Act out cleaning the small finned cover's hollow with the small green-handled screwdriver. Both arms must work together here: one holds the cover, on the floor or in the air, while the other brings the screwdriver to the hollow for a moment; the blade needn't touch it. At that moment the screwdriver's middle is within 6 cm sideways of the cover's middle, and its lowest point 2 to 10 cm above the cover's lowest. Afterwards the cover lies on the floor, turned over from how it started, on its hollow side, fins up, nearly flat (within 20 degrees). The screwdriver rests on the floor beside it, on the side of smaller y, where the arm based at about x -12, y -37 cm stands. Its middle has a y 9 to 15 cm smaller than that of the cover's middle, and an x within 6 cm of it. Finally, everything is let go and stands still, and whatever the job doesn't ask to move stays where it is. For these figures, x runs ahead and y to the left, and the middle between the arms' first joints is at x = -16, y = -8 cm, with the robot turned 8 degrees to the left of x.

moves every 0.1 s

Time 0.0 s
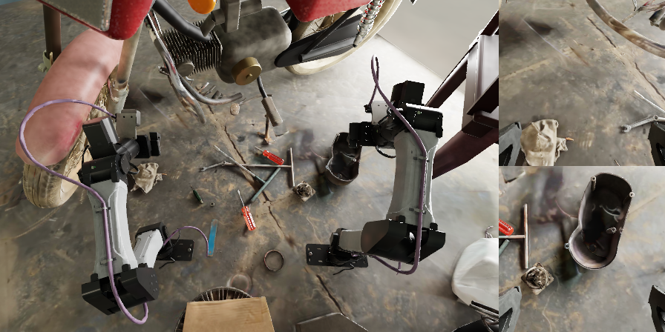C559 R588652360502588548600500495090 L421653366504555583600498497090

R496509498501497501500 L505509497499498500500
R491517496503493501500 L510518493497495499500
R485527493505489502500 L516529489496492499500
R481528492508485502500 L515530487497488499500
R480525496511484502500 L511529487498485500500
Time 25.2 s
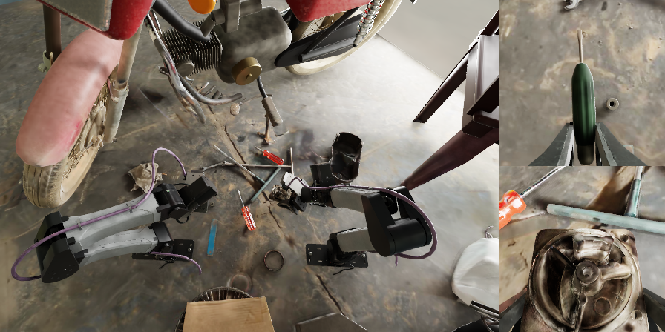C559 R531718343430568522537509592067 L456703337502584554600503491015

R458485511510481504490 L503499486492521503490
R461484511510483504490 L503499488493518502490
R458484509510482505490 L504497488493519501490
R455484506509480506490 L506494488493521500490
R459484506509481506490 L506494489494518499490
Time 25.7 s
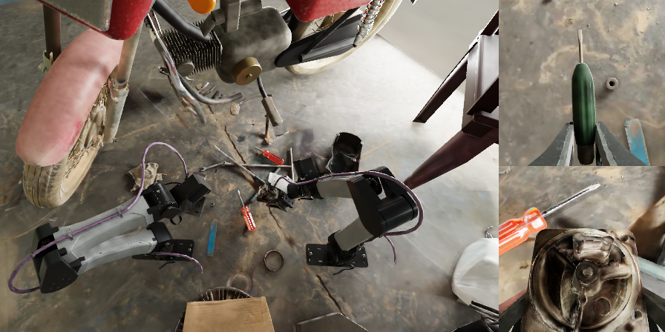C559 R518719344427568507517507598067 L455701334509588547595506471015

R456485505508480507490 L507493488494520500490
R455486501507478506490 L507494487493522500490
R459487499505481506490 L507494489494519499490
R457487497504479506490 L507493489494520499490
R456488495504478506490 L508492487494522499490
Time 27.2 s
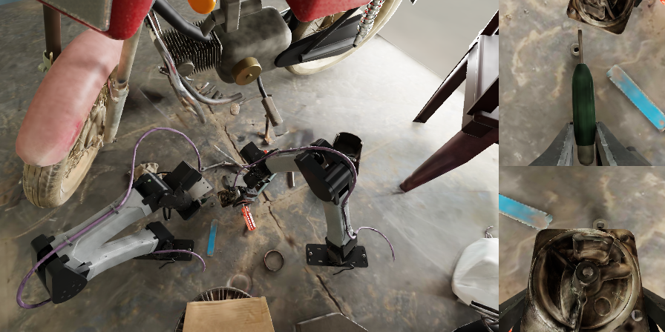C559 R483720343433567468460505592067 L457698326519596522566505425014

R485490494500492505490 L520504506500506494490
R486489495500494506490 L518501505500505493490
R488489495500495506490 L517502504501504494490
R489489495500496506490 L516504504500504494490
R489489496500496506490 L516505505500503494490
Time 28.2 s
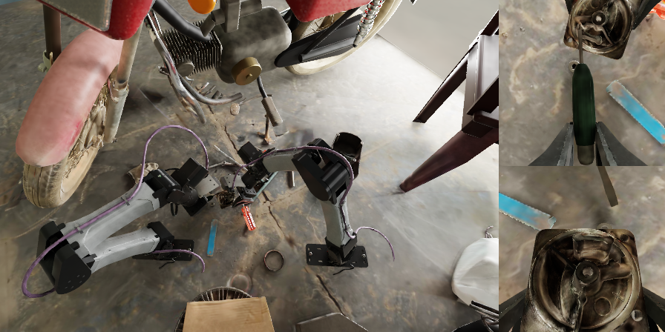C559 R482720342435567465457506590067 L461700330520595522564505423014

R489488497501497506490 L509503498499502495490
R489488497501497506490 L509503498499502495490
R489488497501497506490 L509503498499502495490
R489488498501497506490 L509503497499502495490
R489488498501497506490 L509503497499502495490
R489488498501497506490 L508504497499502495490
R489488498501497506490 L508504497498502496490
R489488498501497506490 L508504497498502496490
R489489498501497506490 L508503498498502496490
R491490500501498505490 L508502498499502495490
R495493501501499503490 L508502498499502495490
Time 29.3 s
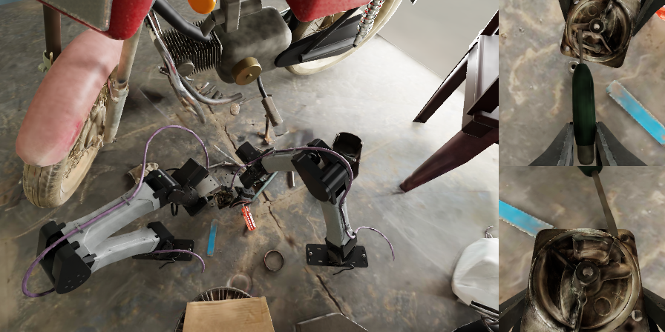C559 R480718341433565463455504589067 L461700330520595522563505423014

R497496501 L508502498499502495490
R498496502 L508503498499502495490
R498497501 L509503497499502495490
R498497502 L508502498499502496490
R498496501 L506502498499502497490
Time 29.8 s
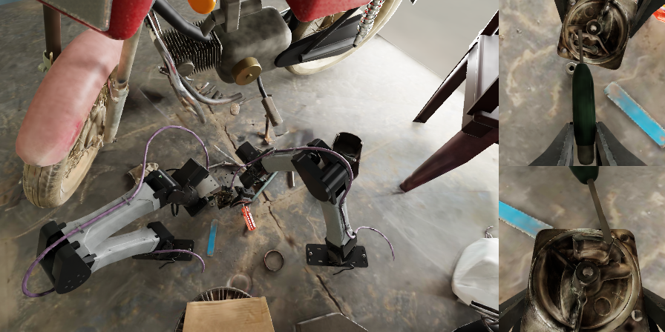C559 R480718341433565463455504589067 L462700330521595522563504423014

R498497501 L506502498499502497490
R498497501 L506502498499502497490
R498497501 L506502498499502497490
R498497501 L506502498499502497490
R498497501 L506501498499501497490
R498497501 L507503499499502497490
R498497501 L508504501499501497490
R498497501 L508505502500501497490
R499497501 L508506502
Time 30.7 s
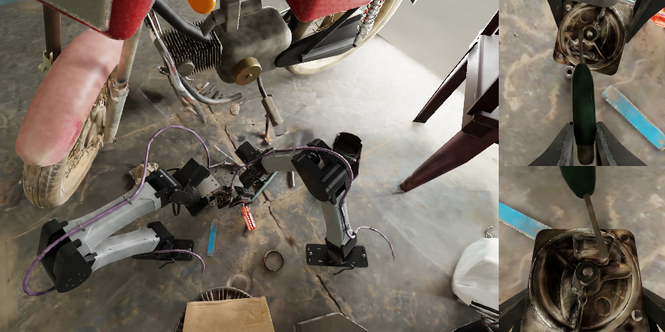C559 R480717341433564463455504589067 L463701330523595521563503422014

R499498501 L507504501
L506503500
L497499493
L487498485
L478501482500506496490
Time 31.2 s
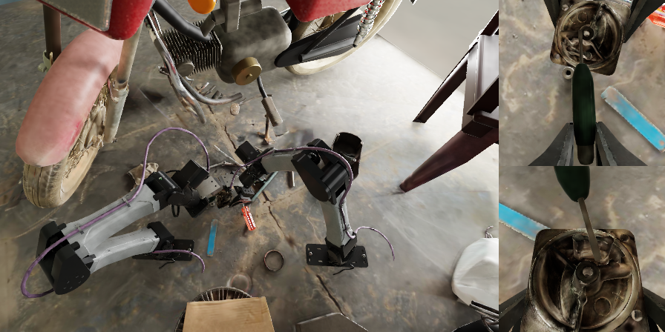C559 R479717341433564463455503589067 L462701329525594523562503422014

L472506480500511494490
R502496499497502499490 L475515487500517493490
R503492498493504498490 L484518491501525491490
R505487496486508496490 L494519495502531489490
R508481494481511494490 L500516498504534486490
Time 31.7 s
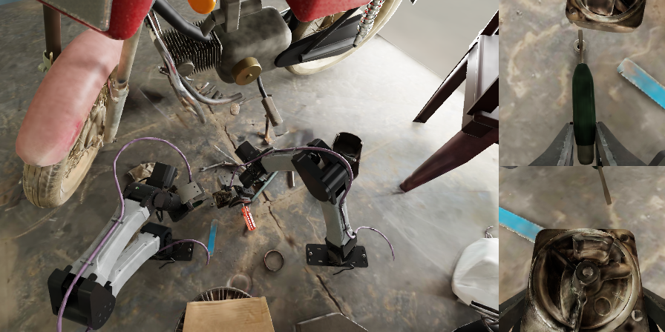C559 R479716340433563461457509590067 L450706328535591521554499416014

R510477493477513492490 L504516501506536484490
R511473493475515492490 L506516504509536482490
R511472495474516491490 L506518506511535481490
R512473495473516491490 L505520508513533481490
R512475494473516490490 L506525507514527484490
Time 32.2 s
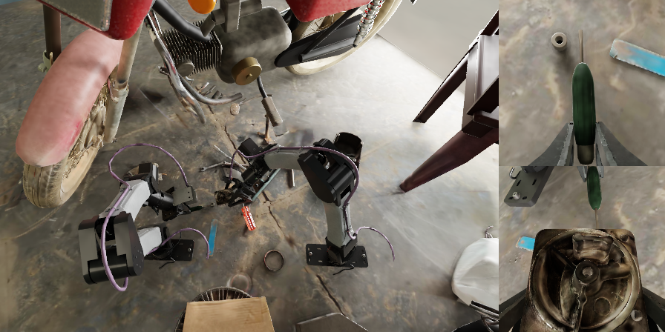C559 R482709338431557455473537589067 L447717329554584505523491403014

R512475493473516490490 L506528507514521487490
R512476493473516490490 L507522506513514491490
R512477493473516491490 L506514508511508493490
R512481493472516490490 L506507507508504494490
R513484491471516490490 L506505504505501494490
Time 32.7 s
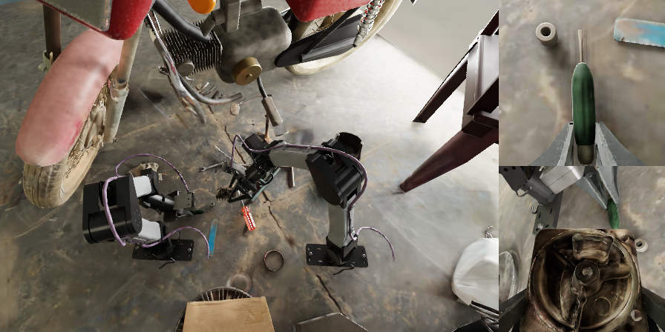C559 R483702337428550453493563577067 L447726331559581503507499400014

R513487490471516489490 L506501500502500494525
R513488491471516489490 L507499498501499494525
R512488493472516490490 L507497497500499494520
R510488495472516491490 L507497496499499494500
R510489495473515491490 L507483495499499494500
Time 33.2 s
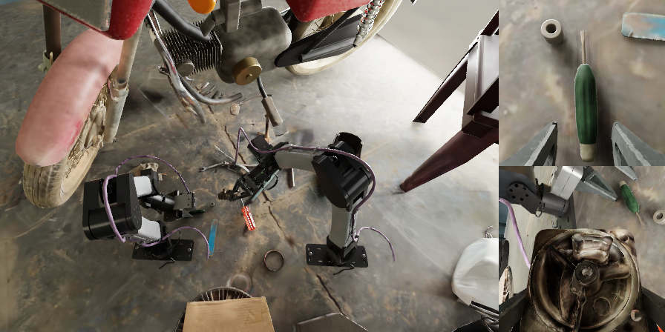C559 R486698334424543451513584553067 L447727332559581505506502400038

R508489496473515492490 L508470494498499494500
R508490497474515492490 L509457494497496498500
R508491497475515492490 L510450493495492502500
R506492499481512494490 L510460488491492501500
R505492500481512494490 L509476482486487506540
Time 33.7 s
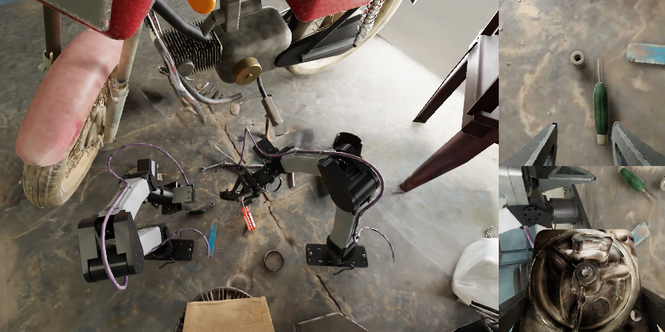C559 R488696332420536452528593524067 L449712335555583514509511401047

R505493500480513494490 L507489481483482510540
R507493499477514493490 L507496483484479515534
R507493500476515492490 L503496490488475517513
R505492501476515492490 L502498495490470517507
R505493502476516493490 L502498499493466516500
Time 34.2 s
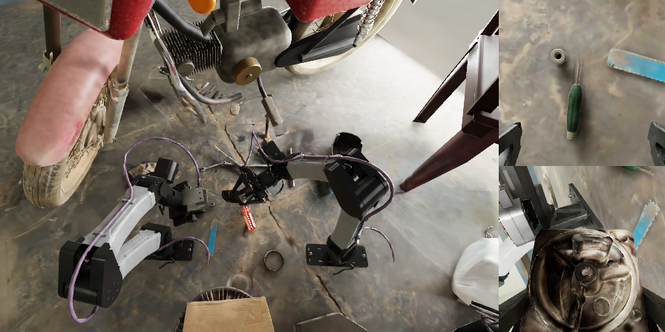C559 R490695330416531455538592493067 L453710329536593510523501403089

R505493502476516493490 L505497503498464511500
R505494503476516493490 L507495509503461506500
R503493504476516493490 L510493513509461500500
R503493504477516493490 L513492515512462496500
R504493504477516492490 L514493513513464492500
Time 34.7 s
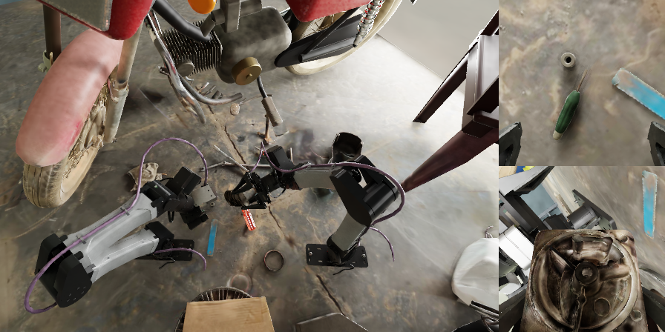C559 R491694329412527460543580459067 L459709328525594525553509415089

R504494505478517492490 L514494512513464490500
R503495506480516492490 L514493511512465486500
R503498507482516493490 L516489511511466483500
R502499508486514494490 L516485509510468479500
R502500508490512495490 L517483507509470477500
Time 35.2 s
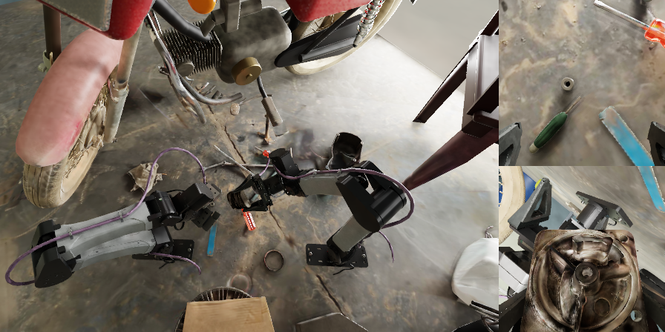C559 R492692328410524465542563434067 L466706328528586543577507436089

R501500508495509496490 L516482504507472475500
R500501508499508498490 L515482503505473474500
R501502507501506498490 L514481501504475473500
R501503507503506499490 L514480500503477472500
R502503507503506499490 L514479499502478471500
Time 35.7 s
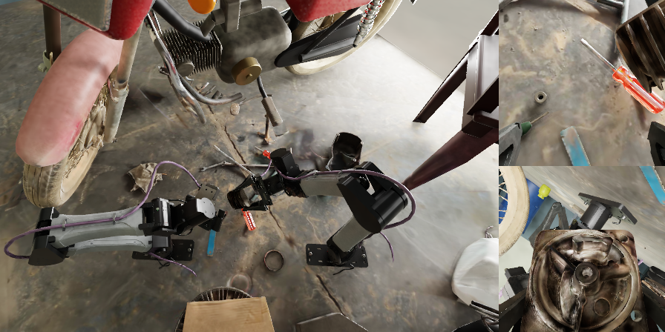C559 R492691328409524467541558430067 L473699325541574553588484454089

R502503507503505499490 L513479499502479470500
R502503507503505499490 L513479499501480470500
R502502506503505499490 L513478499501480470500
R501502506503505499490 L513476499501480469500
R501502506503505499490 L513477499502481470500
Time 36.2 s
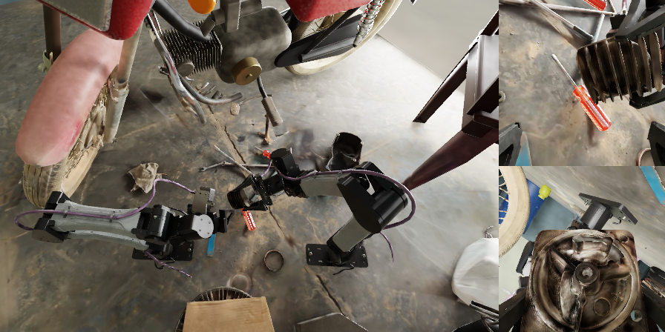C559 R492691328409524467541558430067 L480692321554559560584455468089

R502503506503505499490 L508483502502484477500
R502502507504505499490 L508487507501485480500
R502503507504505499490 L508489509501486482500
R502503506504505499490 L509490508501489484500
R501503506504505499490 L508494509502492488500
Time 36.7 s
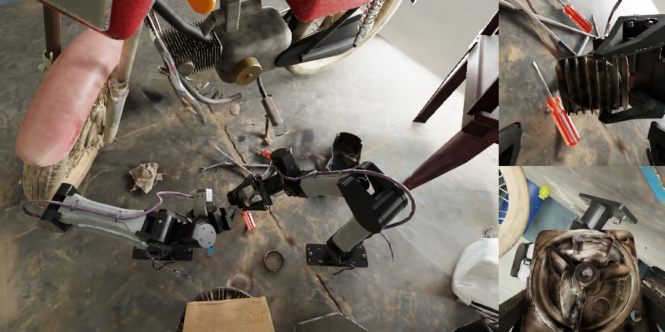C559 R492691328409524467541558429067 L484689321557548567576439478089

R502502506504505499490 L507497509502494491500
R502503507504505499490 L506499510502495494500
R502502507504505499490 L505500511502496496500
R502503506504505499490 L505501511502497498500
R502503506504505499490 L504500507
